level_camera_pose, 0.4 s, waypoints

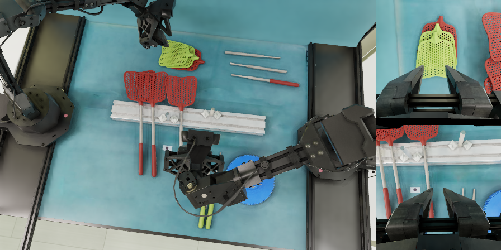R 23 778 164, -1 76 65, 99 8 -7, 19. L -55 807 538, 55 83 -11, -17 -2 -98, 35. Camera 897, 1 96 29, 100 -1 0
R506694291499576565599508493019 L486702385555583489483498402035

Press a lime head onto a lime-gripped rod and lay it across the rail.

R514694274502580560599506489018 L486702384555583489483498402036
